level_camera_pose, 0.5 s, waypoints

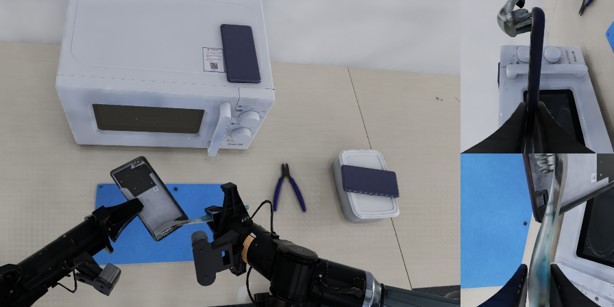R 104 649 185, -38 76 53, -24 -63 74, 16. L -37 652 194, 74 13 66, -11 99 -8, 6. Camera 867, 19 88 43, 98 -21 0
R526662296462576553476437574016 L491663298574513566489599492006

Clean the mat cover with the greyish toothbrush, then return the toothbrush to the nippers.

R529663298465577553478438576000 L491663298574513566489599492000
